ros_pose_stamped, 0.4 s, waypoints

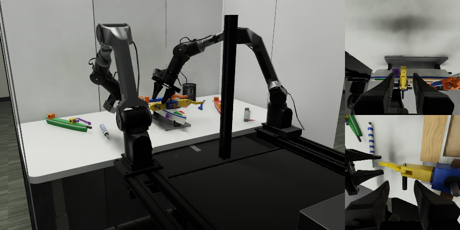R 322 59 135, 3 50 -87, 1 -87 -50, 42. L 342 154 101, 0 -69 -72, 100 1 -1, 31. Camera -816 626 453, 84 -46 -29, -49 -87 -1
right_pose: {position: {x: 0.3220, y: 0.0594, z: 0.1353}, orientation: {x: -0.966, y: 0.000, z: -0.017, w: 0.258}}
right_gripper: {position: 0.0421}
left_pose: {position: {x: 0.3422, y: 0.1539, z: 0.1014}, orientation: {x: 0.651, y: 0.660, z: -0.265, w: 0.264}}
left_gripper: {position: 0.0308}

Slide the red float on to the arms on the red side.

right_pose: {position: {x: 0.3941, y: -0.0225, z: 0.2550}, orientation: {x: -0.957, y: 0.043, z: -0.124, w: 0.260}}
right_gripper: {position: 0.0565}
left_pose: {position: {x: 0.3424, y: 0.1564, z: 0.1048}, orientation: {x: 0.657, y: 0.658, z: -0.258, w: 0.264}}
left_gripper: {position: 0.0315}
